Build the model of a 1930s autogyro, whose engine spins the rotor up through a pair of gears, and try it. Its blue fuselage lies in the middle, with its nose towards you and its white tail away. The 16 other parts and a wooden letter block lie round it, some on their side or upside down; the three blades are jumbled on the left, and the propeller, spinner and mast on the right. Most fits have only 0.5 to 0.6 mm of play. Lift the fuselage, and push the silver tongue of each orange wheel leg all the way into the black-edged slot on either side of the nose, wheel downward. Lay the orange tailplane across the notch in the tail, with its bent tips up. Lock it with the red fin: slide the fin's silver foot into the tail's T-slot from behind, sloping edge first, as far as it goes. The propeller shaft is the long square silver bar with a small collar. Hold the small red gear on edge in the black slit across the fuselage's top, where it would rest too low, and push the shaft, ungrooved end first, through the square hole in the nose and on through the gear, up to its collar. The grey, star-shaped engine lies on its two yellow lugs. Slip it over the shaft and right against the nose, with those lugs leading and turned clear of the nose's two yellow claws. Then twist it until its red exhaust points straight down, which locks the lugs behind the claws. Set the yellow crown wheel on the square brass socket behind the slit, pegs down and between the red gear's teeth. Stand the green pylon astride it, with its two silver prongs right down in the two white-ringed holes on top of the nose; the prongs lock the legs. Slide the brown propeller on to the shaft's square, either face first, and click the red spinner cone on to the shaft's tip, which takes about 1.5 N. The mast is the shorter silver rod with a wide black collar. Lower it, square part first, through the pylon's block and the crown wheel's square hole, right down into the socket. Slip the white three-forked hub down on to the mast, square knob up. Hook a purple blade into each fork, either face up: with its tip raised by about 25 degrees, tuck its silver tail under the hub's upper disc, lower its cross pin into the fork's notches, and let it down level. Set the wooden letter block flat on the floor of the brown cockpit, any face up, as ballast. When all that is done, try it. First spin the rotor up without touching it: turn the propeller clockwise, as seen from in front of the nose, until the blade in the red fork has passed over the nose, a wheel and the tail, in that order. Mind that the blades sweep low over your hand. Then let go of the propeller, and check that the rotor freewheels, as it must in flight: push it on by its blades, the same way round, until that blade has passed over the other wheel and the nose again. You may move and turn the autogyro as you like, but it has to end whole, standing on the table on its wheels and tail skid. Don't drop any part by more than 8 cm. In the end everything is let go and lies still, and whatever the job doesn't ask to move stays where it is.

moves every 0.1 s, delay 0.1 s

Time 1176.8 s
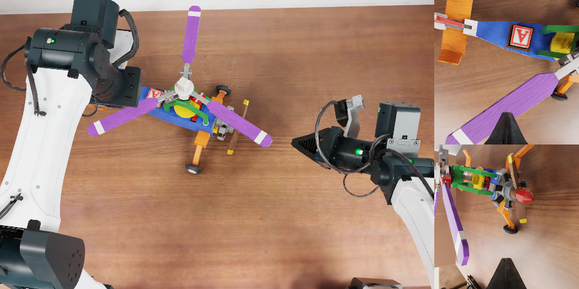C569 R538685322422550538554584501000 L456671339502596528600501490000

L492515509498498501500
L493517509497498501500
L492518509497498501500
L493516509497498500500
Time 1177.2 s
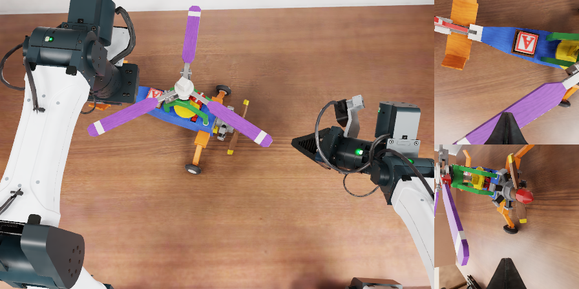C569 R538685322422550538554584501000 L455672341502596529600501492000

L494514507
L496512505
L497510505
L497509505
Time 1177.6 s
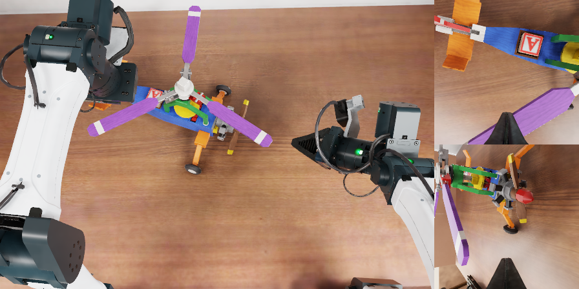C569 R538685322422550538554584501000 L454673341501596528600501493000

L497509505
L498508504
L499505502
L499502500
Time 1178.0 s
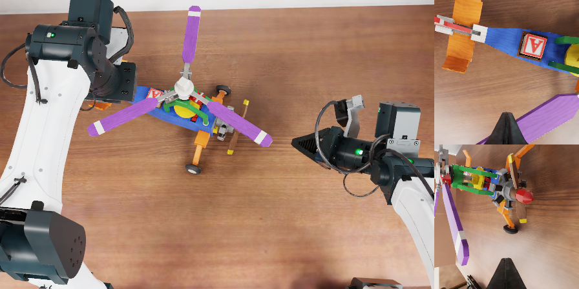C569 R538685322422550538554584501000 L453675343501596527600501494000

hold
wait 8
L500512499
L501521499
L501527494
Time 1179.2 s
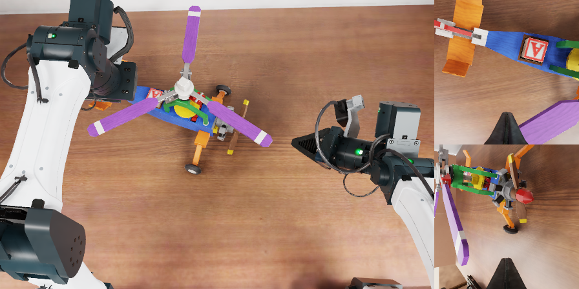C569 R538685322422550538554584501000 L453677344501596527600501494000

L501525491
L505513482500502500500
L508501474501504500500
L514490469504506500500
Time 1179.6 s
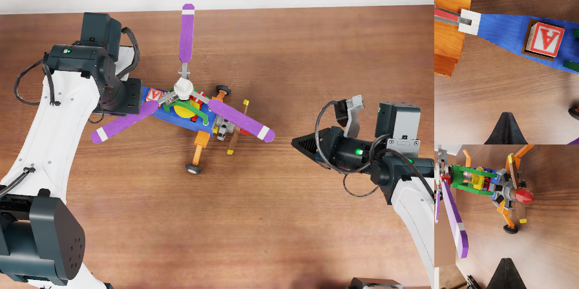C569 R538685322422550538554584501000 L453689340500597523600501494000

L520487468505508500500
L524490469503509500500
L524492471502510500500
L521494477502508500500
